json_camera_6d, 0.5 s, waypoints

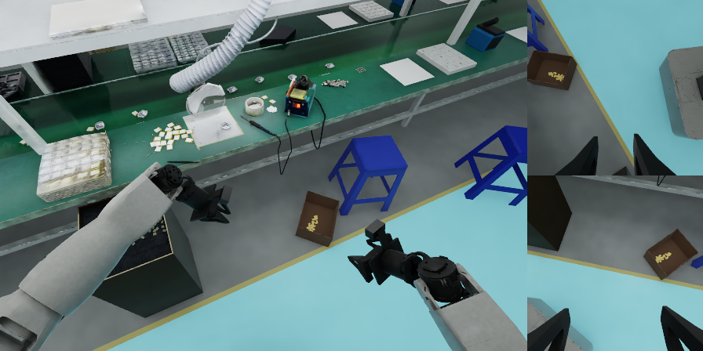R 263 204 700, -40 0 92, 81 -47 35, 72. L -110 121 763, 63 53 57, -15 80 -59, 28. Base. Camera 860, 1 -59 -80
{"right": {"position": [0.263, 0.204, 0.700], "rotation": [-0.431, -0.882, -0.189, 0.809, -0.470, 0.352], "gripper": 0.072}, "left": {"position": [-0.110, 0.121, 0.763], "rotation": [0.764, -0.284, -0.579, -0.148, 0.797, -0.586], "gripper": 0.028}, "base": [0.000, 0.000, 0.000]}

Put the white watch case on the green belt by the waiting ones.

{"right": {"position": [0.263, 0.204, 0.701], "rotation": [-0.431, -0.883, -0.186, 0.810, -0.469, 0.351], "gripper": 0.072}, "left": {"position": [-0.111, 0.120, 0.764], "rotation": [0.764, -0.284, -0.579, -0.148, 0.797, -0.586], "gripper": 0.028}, "base": [0.010, -0.002, 0.014]}
